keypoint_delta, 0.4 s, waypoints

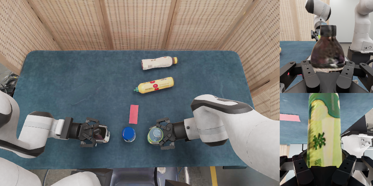R 77 762 96, -90 43 -12, 12 -2 -99, 56. L -156 764 103, 99 1 -10, -10 -1 -99, 54. Camera 888, 2 93 38, 100 -2 0

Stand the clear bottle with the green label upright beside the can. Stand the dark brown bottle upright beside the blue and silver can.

R497503509503494466492496545 L502502499505499545495497467
